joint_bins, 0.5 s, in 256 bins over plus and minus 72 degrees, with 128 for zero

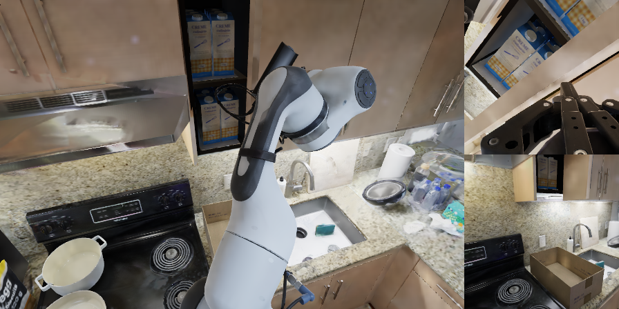R joints -52 -39 9 -101 64 107 83, 444 -59 915, 89 30 -34, 45 -60 66, 0. Camera -253 157 1198, 81 -15 -57, -18 -98 -1

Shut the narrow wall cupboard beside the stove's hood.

127 126 142 130 127 139 138 0
